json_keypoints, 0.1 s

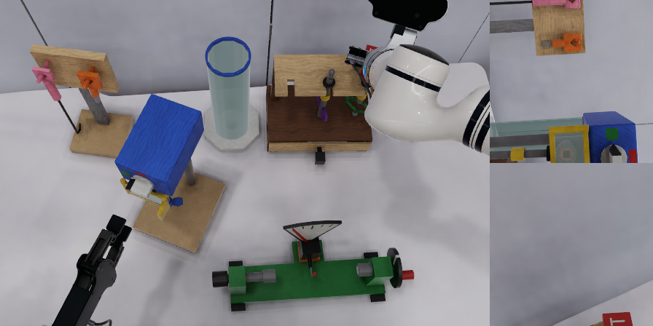R 589 -211 215, 61 -18 -77, -36 -93 -7, 25. L 333 178 256, 89 -46 0, 0 0 100, 29. Camera 133 33 914, 39 -4 -92, -9 -100 0
{"right": {"points": [516.0, -190.0, 307.3, 597.4, -190.0, 216.3, 581.3, -232.1, 213.1]}, "left": {"points": [226.5, 233.1, 256.0, 333.3, 178.3, 280.5, 333.3, 178.3, 231.5]}}

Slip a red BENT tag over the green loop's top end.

{"right": {"points": [515.2, -191.7, 306.3, 594.1, -198.1, 214.8, 582.6, -228.1, 212.6]}, "left": {"points": [226.7, 233.0, 256.1, 333.5, 178.3, 280.8, 333.5, 178.3, 231.3]}}
